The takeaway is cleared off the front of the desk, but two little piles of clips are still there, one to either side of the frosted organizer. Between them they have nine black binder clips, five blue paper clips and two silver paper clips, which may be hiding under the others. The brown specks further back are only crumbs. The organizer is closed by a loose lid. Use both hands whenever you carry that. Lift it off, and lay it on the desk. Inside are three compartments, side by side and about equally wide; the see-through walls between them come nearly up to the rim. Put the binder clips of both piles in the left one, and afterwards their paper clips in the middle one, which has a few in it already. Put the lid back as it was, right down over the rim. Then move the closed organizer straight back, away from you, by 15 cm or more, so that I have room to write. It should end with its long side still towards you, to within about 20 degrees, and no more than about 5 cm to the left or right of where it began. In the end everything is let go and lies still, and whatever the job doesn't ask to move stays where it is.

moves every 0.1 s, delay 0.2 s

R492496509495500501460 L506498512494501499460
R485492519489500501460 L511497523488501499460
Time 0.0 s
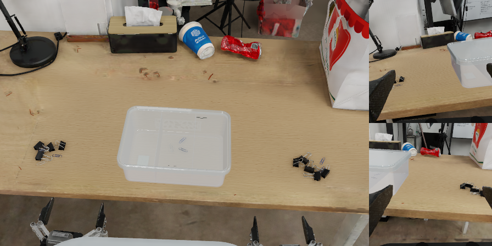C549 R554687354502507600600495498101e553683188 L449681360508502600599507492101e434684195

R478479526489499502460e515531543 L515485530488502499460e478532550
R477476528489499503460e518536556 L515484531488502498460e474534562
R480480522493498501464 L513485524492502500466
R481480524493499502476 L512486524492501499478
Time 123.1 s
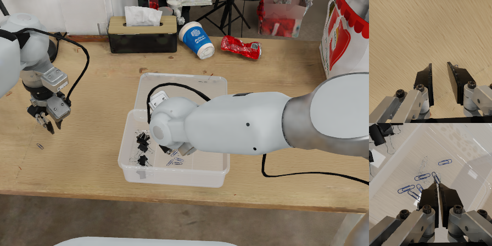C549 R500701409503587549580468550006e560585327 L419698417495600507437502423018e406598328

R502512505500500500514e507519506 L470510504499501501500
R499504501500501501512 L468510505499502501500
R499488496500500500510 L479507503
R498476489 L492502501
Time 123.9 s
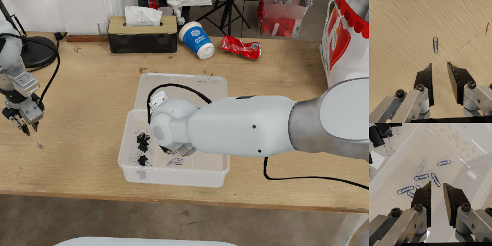C549 R501698408504587550581468549017e565587327 L402703419494600506434500425018e406605329

R513470503502507507507
R513474506503506505505
R513486514502505505500
R517496522502505506500
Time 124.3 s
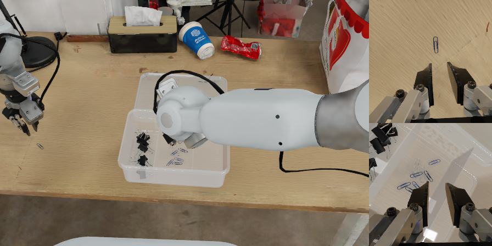C549 R503687407502586552586472543023e571582324 L402703419494600506434500425018e406605329

R524498528502507506500
R524500526502507506500
R524500528502507506500
R524500526502507505500
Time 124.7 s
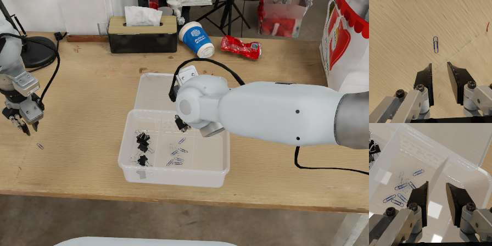C549 R510685415498584554591478536024e577583323 L402703419494600506434500425018e406605329

R524500527502507505500
R524500528502507506500
R524500527502507506500
R523501527502506506500
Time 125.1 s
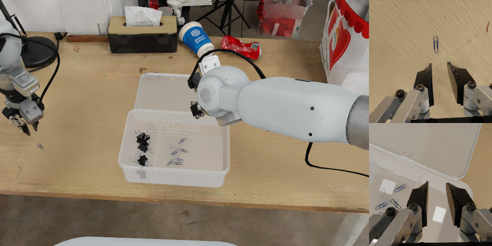C549 R518684425496582557595485527024e582587322 L402703419494600506434500425018e406605329

R523503529502507506500
R523503527502507505500
R518510527502507506500
R514516529502507507500
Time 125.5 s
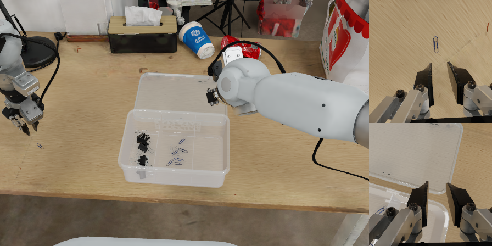C549 R528685435495580560598493518024e584592323 L402703419494600506434500425018e406605329

R513519526502506506500
R507519523502506505500
R504519520501505505500
R502518516501504504500
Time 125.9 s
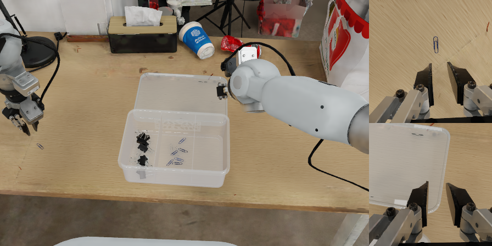C549 R534690446494577564600501509024e584599325 L402703419494600506434500425018e406605329

R504514514501504503500
R501511511501503503500
R500509510
R501508508
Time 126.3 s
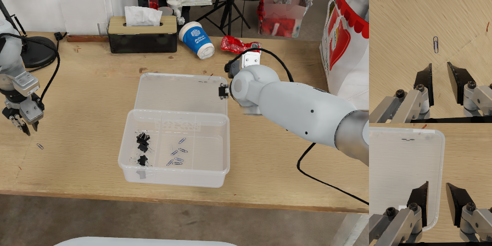C549 R535697452493575565600506504024e581606328 L402703419494600506434500425018e406605329

R500506506500501501500
R501505506
R500505506500501501500
R500505506e499512501
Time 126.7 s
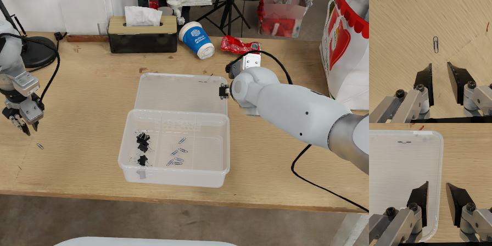C549 R536699455493575566600508502024e579609329 L402703419494600506434500425018e406605329

R500505504500501501500e500512501
R500504502
R502501501
hold
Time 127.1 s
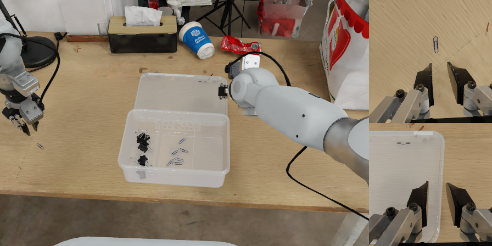C549 R536701456493575566600509501024e579612329 L402703419494600506434500425018e406605329

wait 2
L504509498
L507517497
L507522495
L504524494
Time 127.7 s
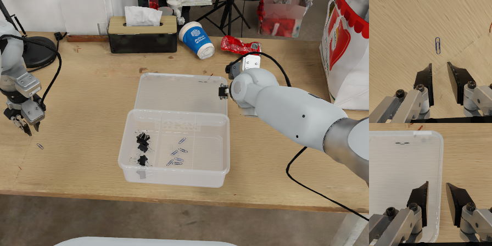C549 R536702456493575566600509501024e579613329 L404704419494600507433501425018e406605329

L501522495
L500519496
L499513498
L499509499
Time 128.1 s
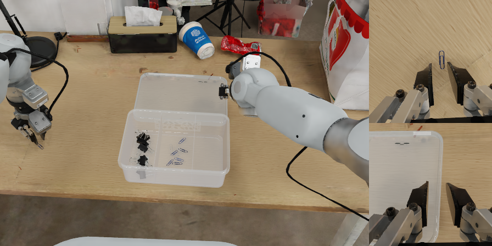C549 R536701457493575566600509501024e579613329 L405712418494600506433500426018e406608330

L498506500
L498506499
L498506498500499500482e496506499
L499506498500499500482e496506498
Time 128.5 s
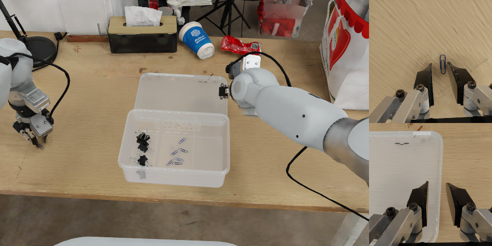C549 R536701457493575566600509501024e579613329 L405714418494600506433501425018e406609330

L499505496499499499490
L499505496
L499505497
L499505497
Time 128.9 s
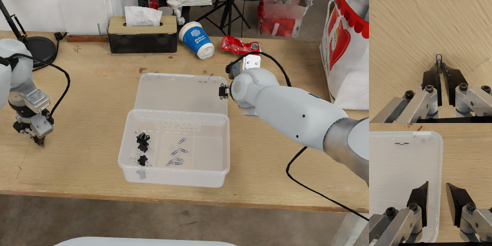C549 R536701457493575566600509501024e579613329 L405714419494600507434501425006e406610330

L499497497
L499489497
L499475498
L499463502
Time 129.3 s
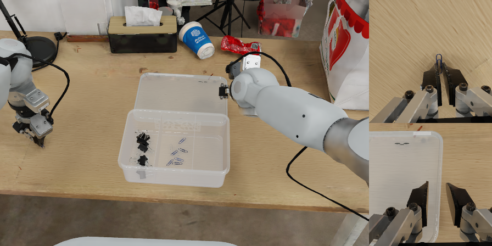C549 R536701457493575566600509501024e579613329 L405714418494600506434500425006e405610329

L500474503
L501490503
hold
hold
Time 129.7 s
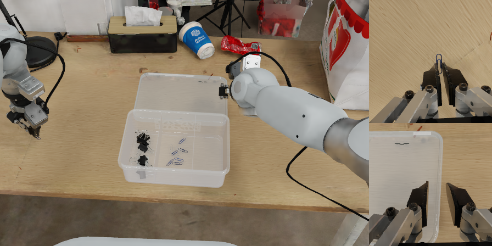C549 R536701457493575566600509501024e579613329 L405705418494600506434500425006e404605328

hold
L514494498502494498496
L528489496504488496496
L530488497503490496496
L531488497503491496496
L533487496504488495496
